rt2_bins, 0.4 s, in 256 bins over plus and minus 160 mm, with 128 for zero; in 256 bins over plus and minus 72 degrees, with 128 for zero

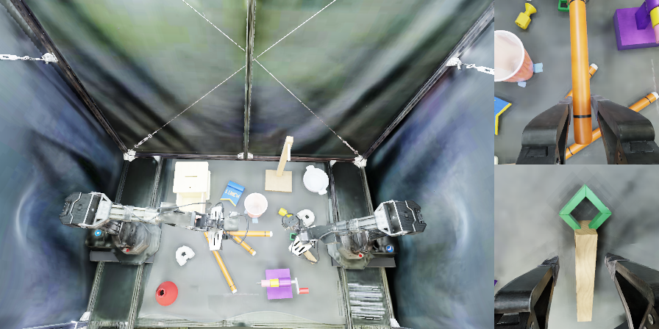R -12 -253 21, 0 0 -100, 63 -77 0, 46. L -2 43 205, 0 -62 -79, -100 -1 1, 20. Camera -228 11 1225, 45 -1 -89, 2 -100 3

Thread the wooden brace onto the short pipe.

0 128 128 128 128 128 128 61 128 128 128 128 128 128 255
